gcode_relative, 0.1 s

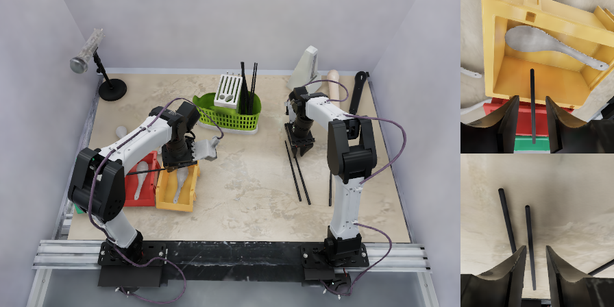R 360 -234 21, -1 0 -100, 17 -99 0, 24. L 265 202 106, 1 0 -100, -99 -17 -1, 29. Camera -152 11 975, 47 0 -88, 1 -100 0

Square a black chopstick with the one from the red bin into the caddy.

T1 G91 G1 X0.5 Y0.3 Z0.4 A0.0 B0.0 C0.0 S25.2
T2 G91 G1 X0.0 Y0.0 Z0.0 A0.0 B0.0 C0.0 S28.9
